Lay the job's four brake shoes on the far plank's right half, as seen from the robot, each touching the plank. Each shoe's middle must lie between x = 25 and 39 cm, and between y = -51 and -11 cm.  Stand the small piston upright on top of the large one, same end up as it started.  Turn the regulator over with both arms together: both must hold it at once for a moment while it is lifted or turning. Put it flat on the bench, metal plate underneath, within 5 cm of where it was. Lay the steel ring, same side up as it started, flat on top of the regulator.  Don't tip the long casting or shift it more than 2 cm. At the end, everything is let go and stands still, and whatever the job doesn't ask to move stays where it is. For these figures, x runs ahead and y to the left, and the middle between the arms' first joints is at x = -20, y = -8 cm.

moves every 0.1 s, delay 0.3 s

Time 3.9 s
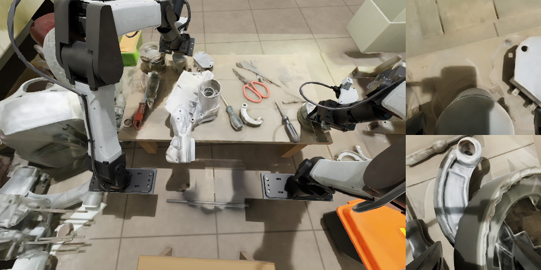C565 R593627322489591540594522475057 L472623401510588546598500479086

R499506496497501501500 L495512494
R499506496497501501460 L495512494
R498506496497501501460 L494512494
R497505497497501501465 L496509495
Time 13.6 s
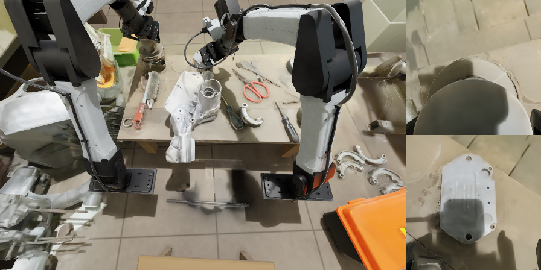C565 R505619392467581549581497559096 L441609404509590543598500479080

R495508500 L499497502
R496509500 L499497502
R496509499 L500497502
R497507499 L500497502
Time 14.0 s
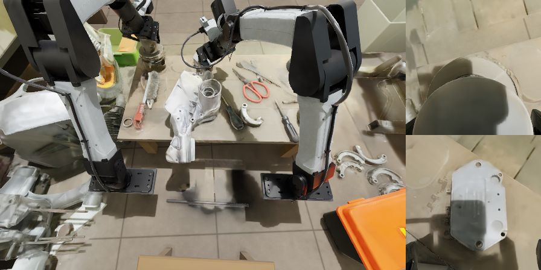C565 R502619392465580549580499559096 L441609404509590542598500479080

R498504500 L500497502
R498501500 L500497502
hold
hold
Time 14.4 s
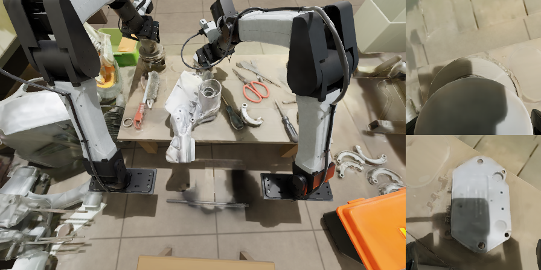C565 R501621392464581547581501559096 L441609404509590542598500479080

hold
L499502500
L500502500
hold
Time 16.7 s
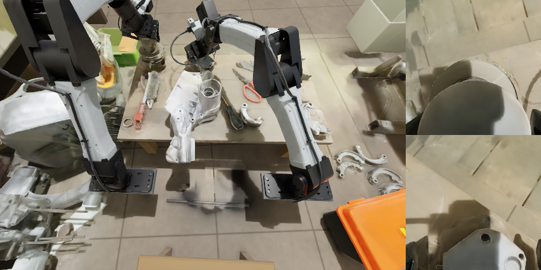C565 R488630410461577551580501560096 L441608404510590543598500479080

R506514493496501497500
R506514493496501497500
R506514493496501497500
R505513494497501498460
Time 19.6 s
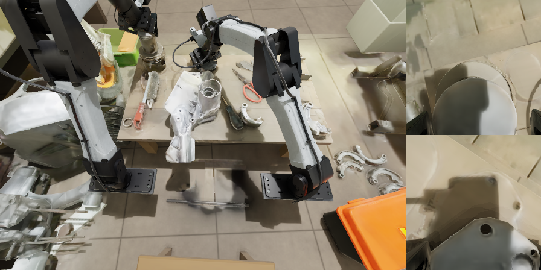C565 R493635402469587539581503559076 L441600405510589545598500479080

R508430514496518538490 L512458479501494474500
R511422513495521541490 L515468474497493467500
R509416512494522543490 L520478469493492461506
R506416510494521544490 L523487465490493458506
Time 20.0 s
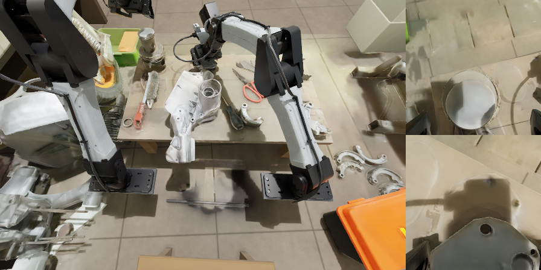C565 R493634403462585536585517549076 L442585404515585550598493481080

R504418507493520545490 L526493465488493456506
R505420504492519545490 L526496464487494456500
R506421504491519544490 L527496463486494456500
R508421504491519544490 L527495463486494456500
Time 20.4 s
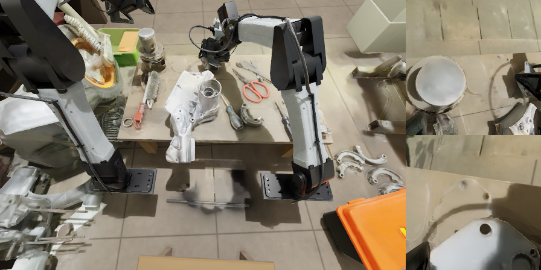C565 R499631404448577538585545525076 L445583397535581547593464491086

R508421505491518543490 L529495463485494455505
R509423504490517543490 L530496463484495455505
R510424504491517542490 L530496464483496458500
R511426503491516540490 L529496466482497461500
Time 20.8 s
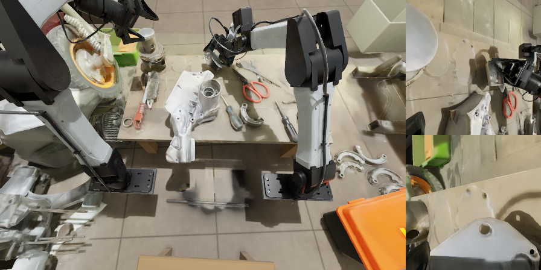C565 R504627404433559544563577494076 L452589388564564542568427508090

R510428503492514536490 L528495470482498466500
R509429504494512533490 L528497472482499470500
R507430506498508527490 L531498476483500474500
R506431507501506522490 L533500478483501477500
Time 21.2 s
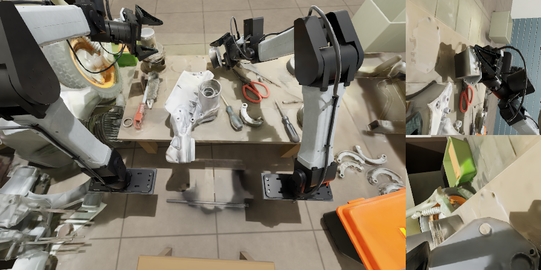C565 R508623403427542553530590470076 L460592382581539543535408519093

R504432508506503516490 L537502485484501481505
R502431508510500512490 L539505491485501485505
R502431509513499509490 L545511502486501491500
R502431509514499507490 L548520511487499495500
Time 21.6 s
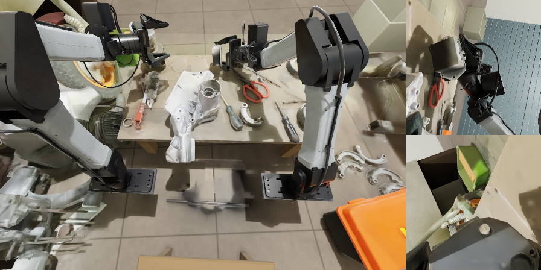C565 R510622402426536557507589454076 L469592379588522543511404525094

R502432509515498507490 L547517518492497498500
R501432509515498506490 L544505523497496499500
R501439508514498505490 L533497521500496499500
R499452507511498504490 L524495518501496499500
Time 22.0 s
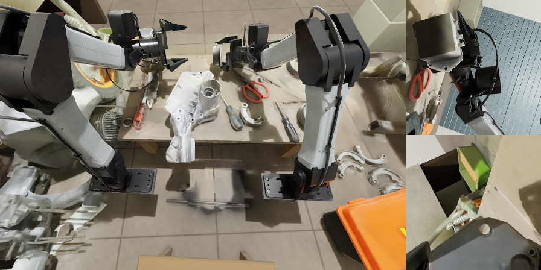C565 R510621402426534558503588452076 L485597379591518537504407536097

R498469506507499503490 L513495511501497499500
R498486504503499501490 L507494507
R499497502 L503493504
L503492503503499499500
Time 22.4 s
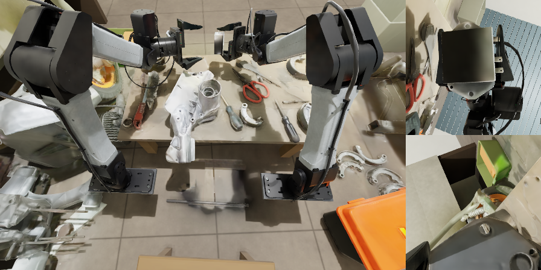C565 R511607404424524560499592462076 L495599385590519538503408539097

R500502501 L503492502
R501502501 L503493502
R501502501 L503495501
R501502501 L502496500
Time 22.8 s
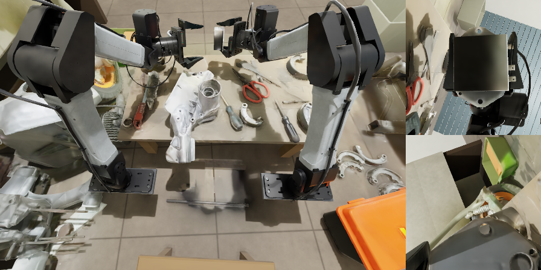C565 R510605405423522560499593464076 L496599386590519540502408539097

R501502501 L501498500
R501502500
R501502501
R500502500
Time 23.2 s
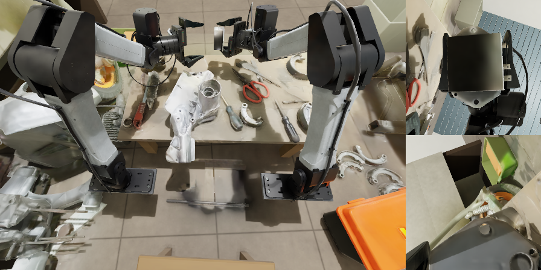C565 R510605405423523560499593463076 L496598386590518540502407537097

hold
L507499501500501499500
L513499502499501498500
L522502505498501498500
L526506507497500498500
L525508509497499499500
L520508510
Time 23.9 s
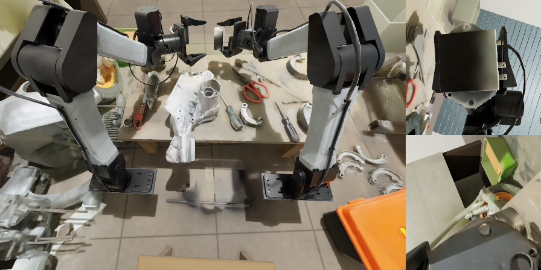C565 R510605405423523560499593463076 L498597387590516540501407536097

L517506511
L516506511
L514507509
L512508507
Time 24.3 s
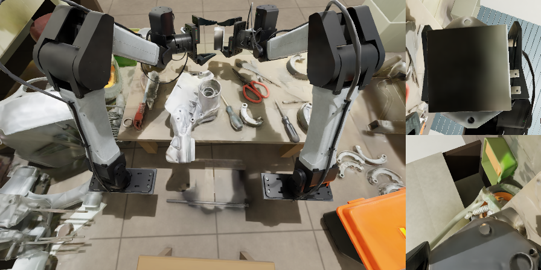C565 R510605405423523560499593463076 L508598389591515538500407537097

L506508505
L502507503
L499507502
L499507502
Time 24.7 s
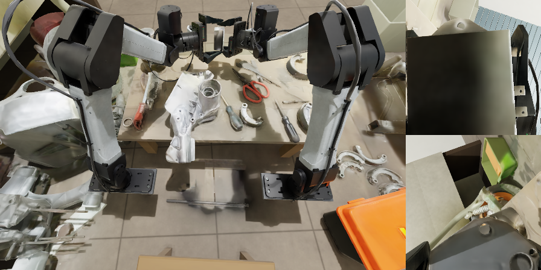C565 R510605405423523560499593463076 L513598391591514539499407536097

L499506501
L499503501
L499501500500500500460
L500500500500500500460
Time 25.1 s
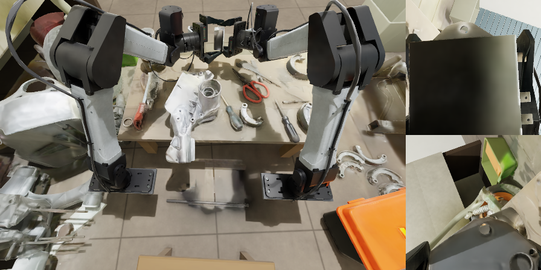C565 R510605405423523560499593463076 L514599392591515539499407537097

L500500500500500500460
L500500500500501500460
L500500500500501500460
L500500500500501500460
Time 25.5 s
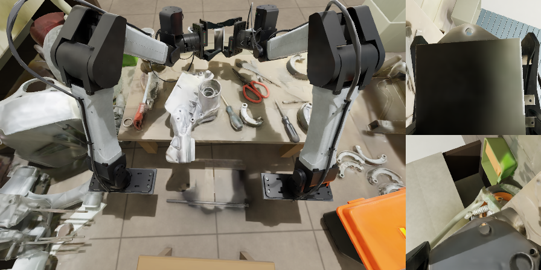C565 R510605405423523560499593463075 L514600392591516539500408538074

hold
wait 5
R500501500500500500524
R500501500500500500524
R500502500500500500520
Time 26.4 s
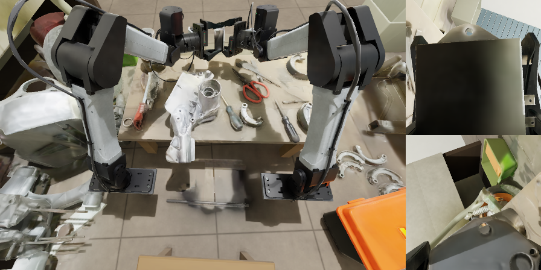C565 R510605405424523560499593463075 L514600392591516539500408538074

R500503500 L500492499
R500503500 L500492499
R500503500 L500492499
R500502500 L500492499
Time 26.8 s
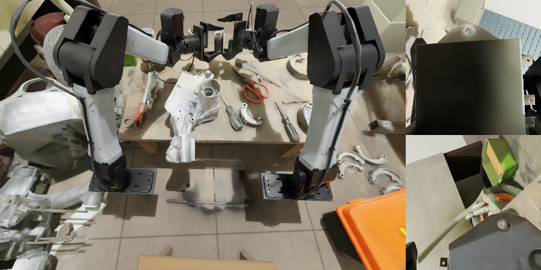C565 R511604405424522560499593464098 L514602392590518539501408540074

R500502499 L500493499
R508500493 L500493499
R516498486 L500493499
R529494475 L500494499
R540488469 L500494499
R537484471 L498496500503501503490
R529484473 L496498500504502507490
R524494470501495494500 L493500501507505515490
